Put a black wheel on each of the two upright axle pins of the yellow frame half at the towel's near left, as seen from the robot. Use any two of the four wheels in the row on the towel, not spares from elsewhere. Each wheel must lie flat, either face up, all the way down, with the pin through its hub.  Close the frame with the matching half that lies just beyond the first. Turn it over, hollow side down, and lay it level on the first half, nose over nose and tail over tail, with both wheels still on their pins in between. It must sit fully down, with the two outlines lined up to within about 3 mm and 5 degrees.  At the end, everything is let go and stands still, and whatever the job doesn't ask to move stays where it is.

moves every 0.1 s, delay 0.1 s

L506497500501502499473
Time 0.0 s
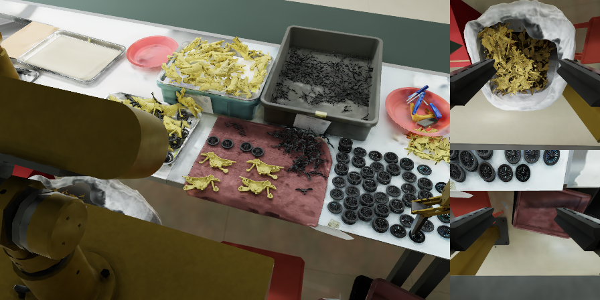C547 R614695362500600502595500468091e634643315 L385695417504600499594496467091e340649405

R499502500 L511493503502504498473
R499502500 L524485504503509497483e504481512
L536478505504513495500e508474516
L545480510507517493500
L559484509508521492500
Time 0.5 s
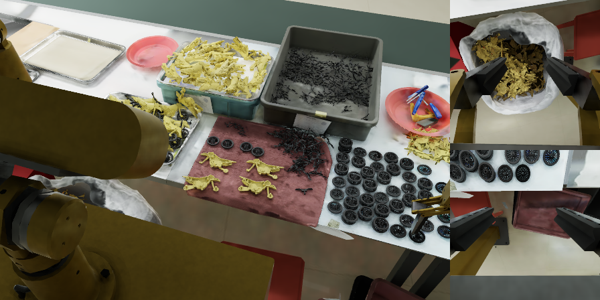C547 R614695362500600502595500468091e634643315 L397689417510599502587492451063e344643409

L565492506507522491500
L567498505507523490500e525502503
L565501504507523491500e523504501
L564502505508523492500
L565502505507523491500
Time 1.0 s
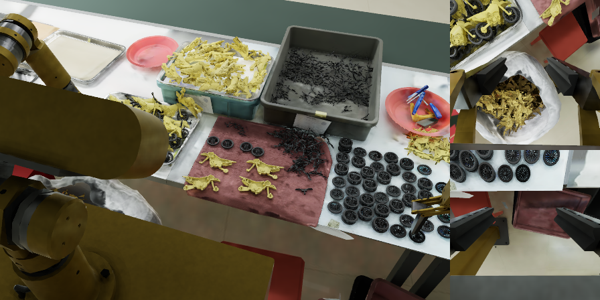C547 R614695362500600502595500468091e634643315 L428686420528596506559488420063e357643412

L565502504506523491500
L564506505507522492500
L564510504507523491500
L555518503506520493500
L546526504505515494500
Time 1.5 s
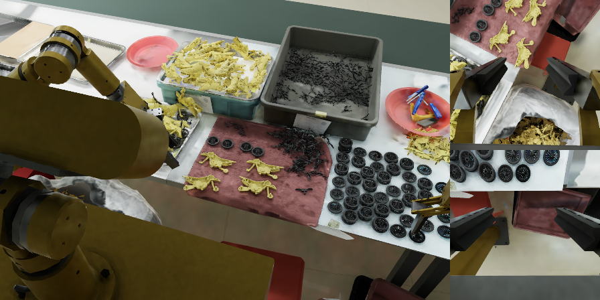C547 R614695362500600502595500468091e634643315 L467690422548588500510495401063e369647410

L533528502503511496500
L520528502502507498500
L510519502501504499500
L502512501
L500505502
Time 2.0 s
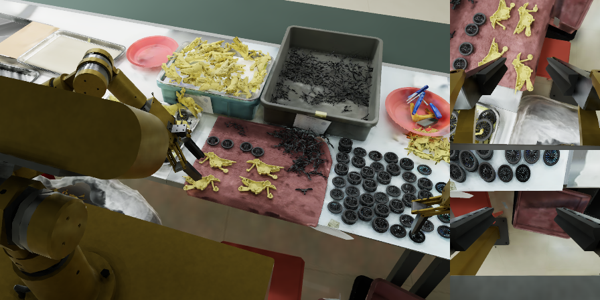C547 R614695362500600502595500468091e634643315 L481702422553585495493499400063e374652407

L500501502
L500500503
L500500503
L500499503
L500499503
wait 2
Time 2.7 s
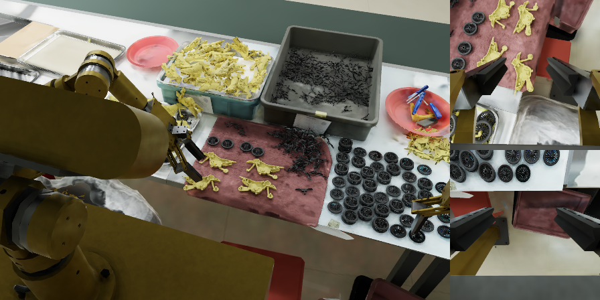C547 R614695362500600502595500468091e634643315 L481703422553585496494499400063e374652406

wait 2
L499506501500500500489
L498511503500500500489
L496519504500500500492
L496526505
L496527503
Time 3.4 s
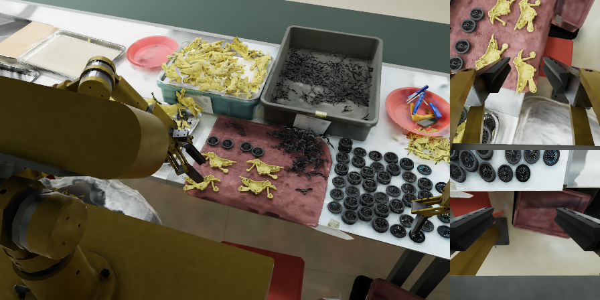C547 R614695362500600502595500468091e634643315 L481708424553585496493500400052e372655405

L497524501
L498517500
L498512499
L499506499
hold
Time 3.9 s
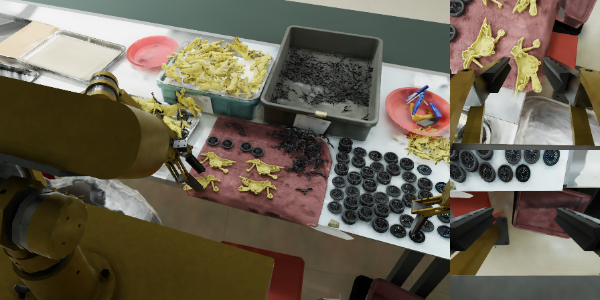C547 R614695362500600502595500468091e634643315 L480717424553585496493499400052e370658402

hold
hold
L500500500500500500475
L500500500500500500475
L500500500500500500485
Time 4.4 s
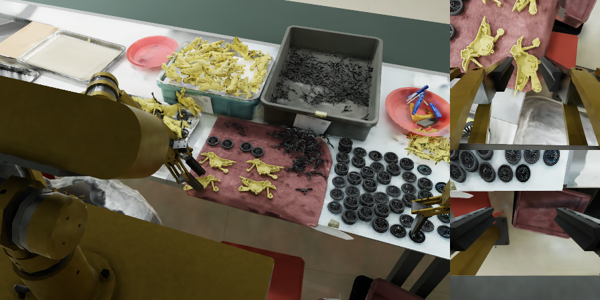C547 R614695362500600502595500468091e634643315 L480717424553585496493499400038e370658402

L500500500500500500494
L500500500500500500494
L500500500500500500494
L500500500500500500504
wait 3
L501497503
L501494505
L502496506
L502499505
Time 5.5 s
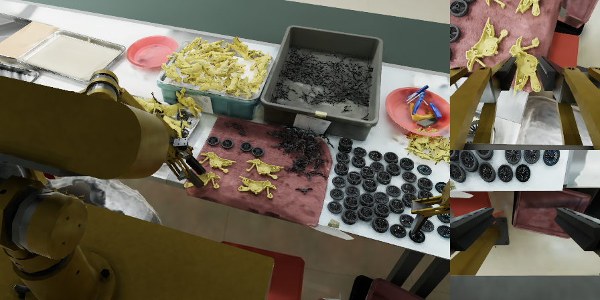C547 R614695362500600502595500468091e634643315 L480717426553585496493500400033e371658403

L501502503
L501504502
L501503501500500500515
L501500500500500500515
L501500499500500500511
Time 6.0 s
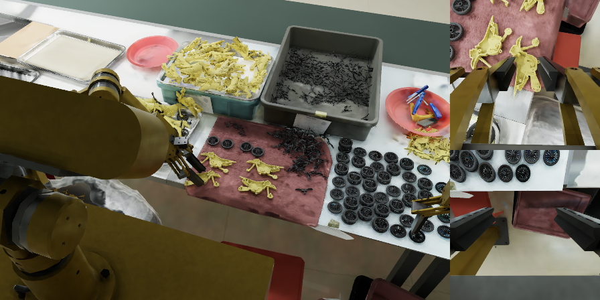C547 R614695362500600502595500468091e634643315 L480717428553585496494500400041e371657403

hold
hold
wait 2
L500496500
L500492500
L501484502500500500507
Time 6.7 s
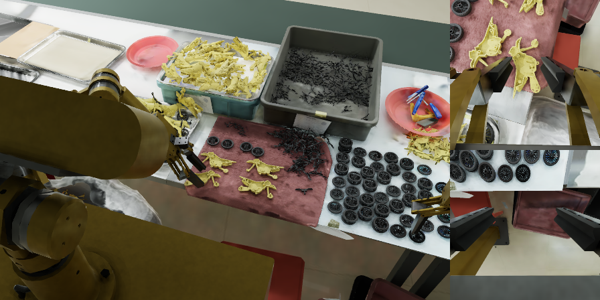C547 R614695362500600502595500468091e634643315 L480717427553585496494500400047e372657403

L501479503500499500507
L503481513500496500505
L505485522500494500500
L509490536500490500500
L511494547500486501500
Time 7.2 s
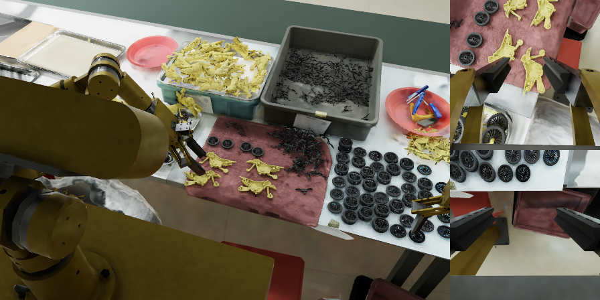C547 R614695362500600502595500468091e634643315 L481709432552585499499499400053e374653406

L513494552500484501500
L514493555501484501500
L512494549500486501500
L511494541500488501500
L509500527500492501500
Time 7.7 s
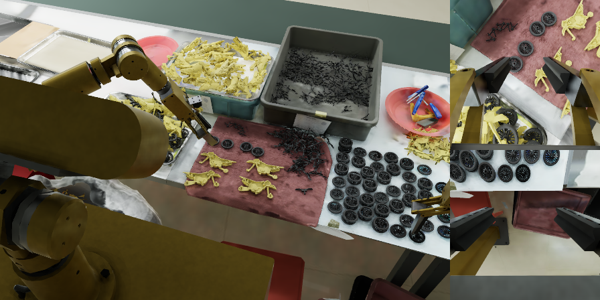C547 R614695362500600502595500468091e634643315 L487707462548586514530499405053e388643409

L507505516500495500500
L503507507
L500508501
L500505500
hold
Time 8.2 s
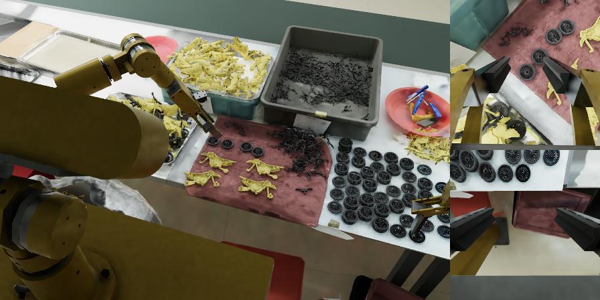C547 R614695362500600502595500468091e634643315 L489709468547586517536499407053e393639408

hold
hold
L500503499
L500505499
L499511500
L499515500
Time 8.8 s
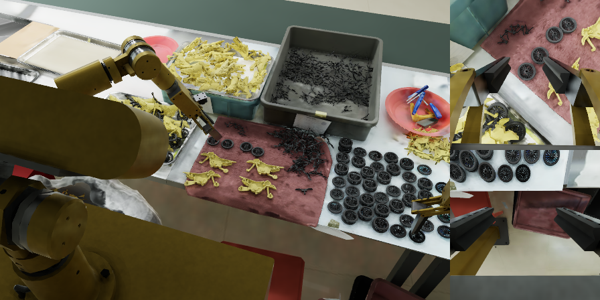C547 R614695362500600502595500468091e634643315 L489711468547586517536499407053e393640408

L499517499
L499518499
L500513499
L500508499
L500504499
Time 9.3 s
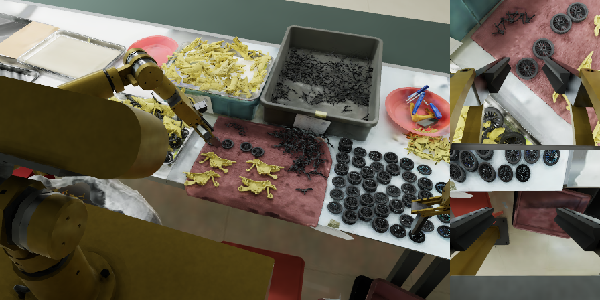C547 R614695362500600502595500468091e634643315 L489719468547586517536499407053e393643406

hold
hold
hold
hold
L500500500500500501479
L500500500500500501479
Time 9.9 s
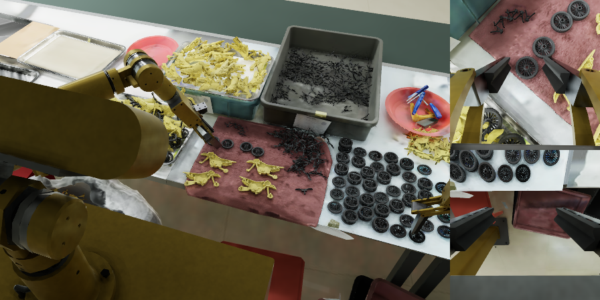C547 R614695362500600502595500468091e634643315 L489720468547587517536499407049e394643406

L501499500500500500487
L500500500500500500494
L499500500500500500494
L499500500500500500494
L500500500500500500504
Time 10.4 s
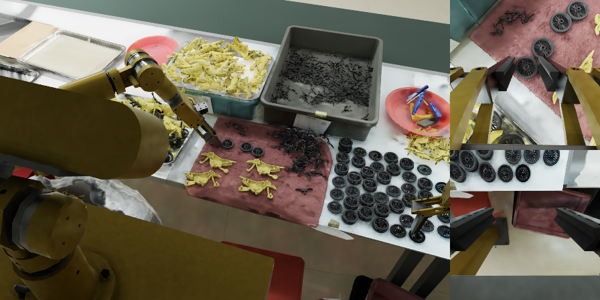C547 R614695362500600502595500468091e634643315 L490719467547587517536499407038e394643406

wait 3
L500497500
L500494500
L500486499
L500479499
L502477493
L503477487
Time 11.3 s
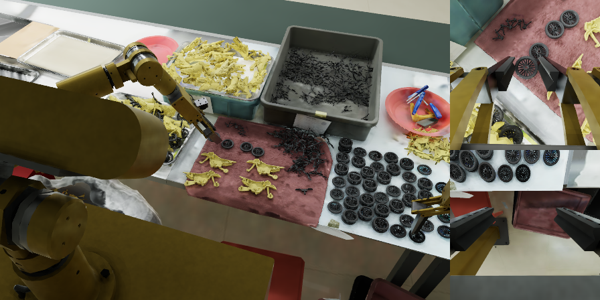C547 R614695362500600502595500468091e634643315 L490713466547587517536499407038e393642407

L504484478
L504490471
L505497463
L506501458
L506502456
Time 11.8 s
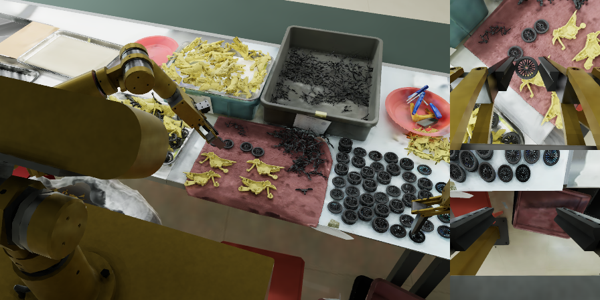C547 R614695362500600502595500468091e634643315 L492706451547586517537499407038e390646406

L507502456
L507501456
L507501457
L506501463
L505501468
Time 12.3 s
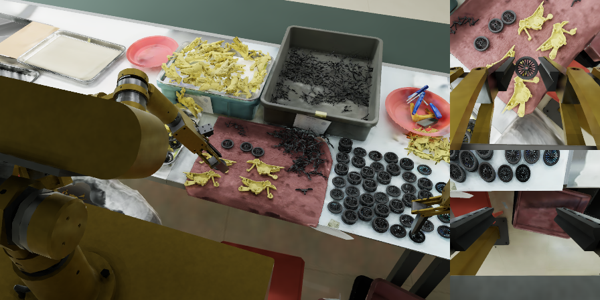C547 R614695362500600502595500468091e634643315 L494706429547587518537499407038e390653402

L503503479
L501506487
L498510495
L496513500
L496511502
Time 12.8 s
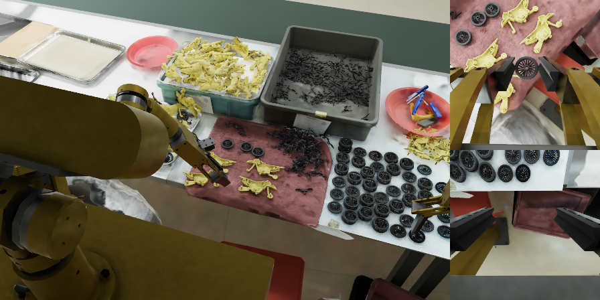C547 R614695362500600502595500468091e634643315 L495709421547587517536499407038e391656399

L497508502
L498503501
hold
hold
hold
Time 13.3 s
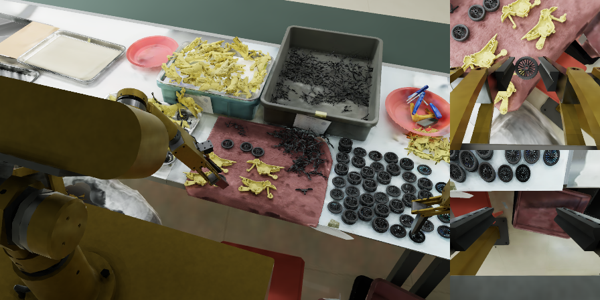C547 R614695362500600502595500468091e634643315 L494712422547587517536499407038e389657398

L499501503
L497502506
L497502505
L499501502
hold
hold
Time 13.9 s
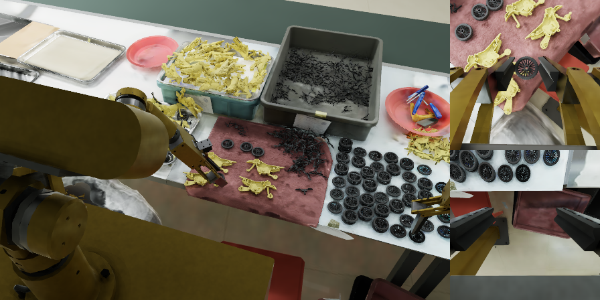C547 R614695362500600502595500468091e634643315 L493712424546587518536500407038e388658399

L498504501
L497508502
L497506502
L499502501
hold
hold
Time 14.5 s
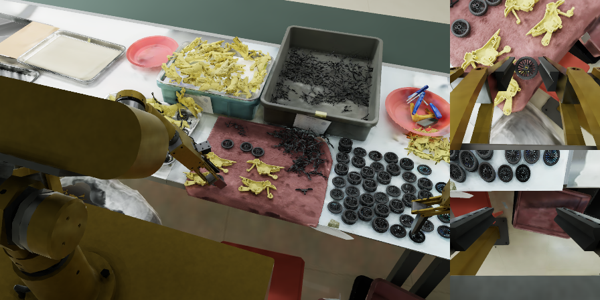C547 R614695362500600502595500468091e634643315 L492714424547587517536499407038e387658398

hold
L499502500
L499505501
L499504501
hold
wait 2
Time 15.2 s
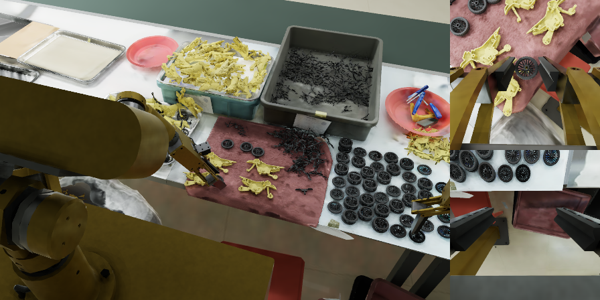C547 R614695362500600502595500468091e634643315 L492716424547587517536499407038e386659398

L500502500
L500504500
L500503500
hold
hold
hold
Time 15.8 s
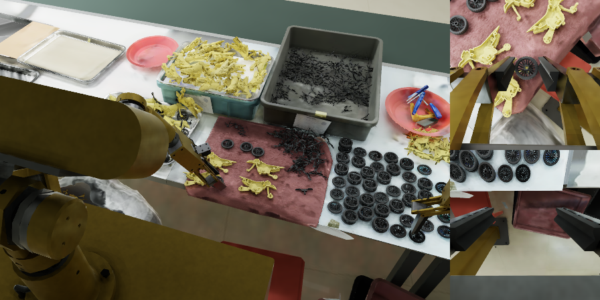C547 R614695362500600502595500468091e634643315 L492717424547587517536499407038e386659398

hold
hold
L500500500500500500514
L500500500500500500508
hold
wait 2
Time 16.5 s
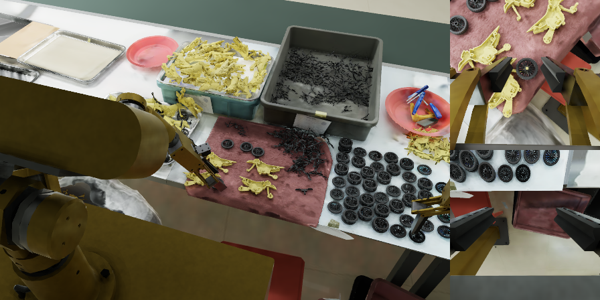C547 R614695362500600502595500468091e634643315 L492717424547587517536499407047e386659398

hold
L500496500
L500493500
L501485501500500500507
L501479503500500500507
L504481514501497499506
L506486523501494499500
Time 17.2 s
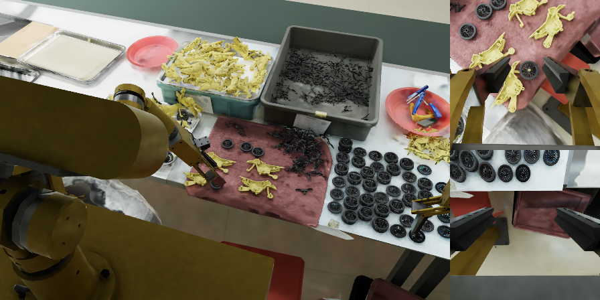C547 R614695362500600502595500468091e634643315 L492711426546587518537499407053e388656400

L508491535500491500500
L510494546500489500500
L511494552500487500500
L512494555500486500500
L511494548500488500500
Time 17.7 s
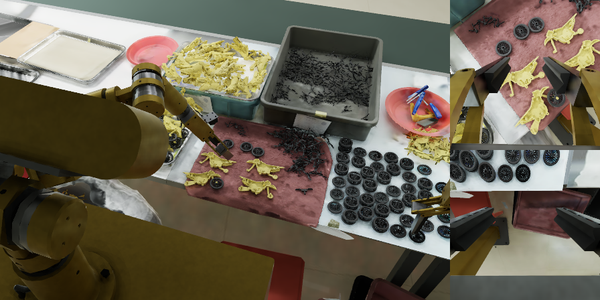C547 R614695362500600502595500468091e634643315 L496708449541587526555499416053e396648402

L510494540501491500500
L507500527501494500500
L504506515500496500500
L502508506
L501507501
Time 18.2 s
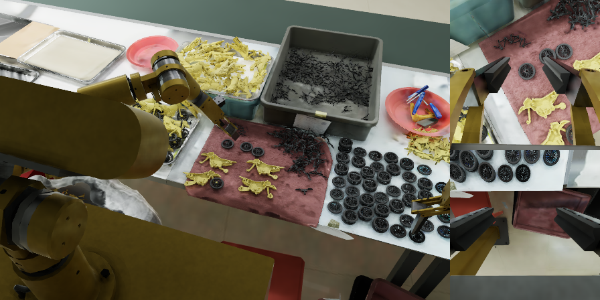C547 R614695362500600502595500468091e634643315 L499708465538587532565500424053e406639402

L501505499
L500502499
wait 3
L500502500
L500505500
L500510500
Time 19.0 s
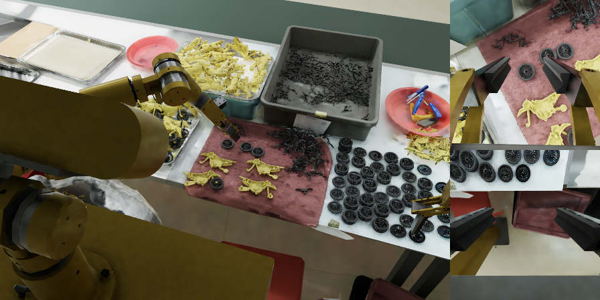C547 R614695362500600502595500468091e634643315 L500710465538587532566500425053e406640401

L499515499
L499517498
L499518499
L499513499
L499508499
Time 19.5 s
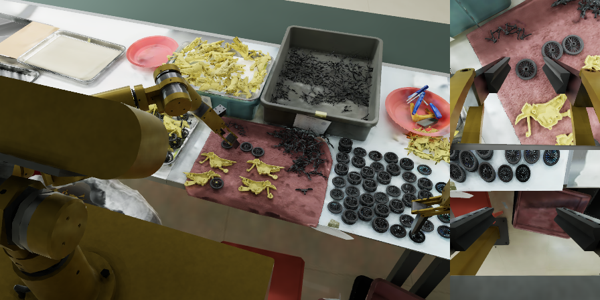C547 R614695362500600502595500468091e634643315 L500718464538587532566499425053e406643400

L500503500
hold
hold
hold
L500500499500500500478
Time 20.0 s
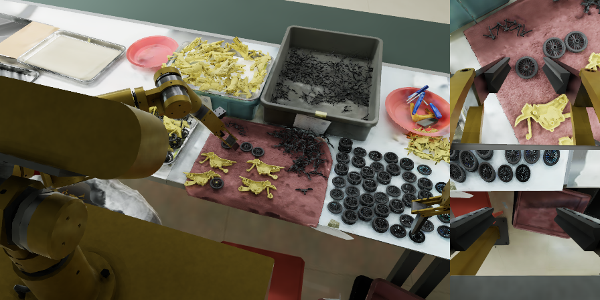C547 R614695362500600502595500468091e634643315 L500719464538587532566499425053e406644399

L500500499500500500478
L500501500500500500487
L500500500500500500494
L500500500500500500494
L500500500500500500494
L500500500500500500504
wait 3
L500497500
L500494500
L499486499
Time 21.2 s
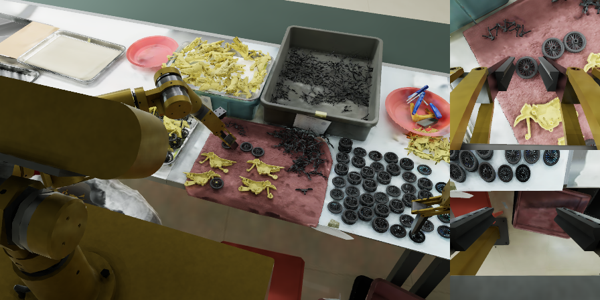C547 R614695362500600502595500468091e634643315 L500719464538587532565499424038e406644399

L499479499
L496477495
L493477489
L487484482
L483490477
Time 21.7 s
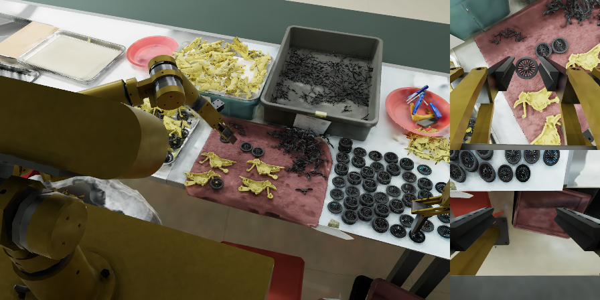C547 R614695362500600502595500468091e634643315 L498708459538587532565499424038e402643402

L478497471
L476499467
L475501465
L475501464
L476501465
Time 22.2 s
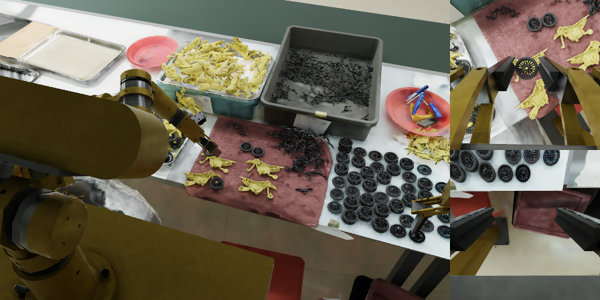C547 R614695362500600502595500468091e634643315 L486706442538587532565500424038e391652402

L476501466
L480502470
L483502475
L487503482
L491505488
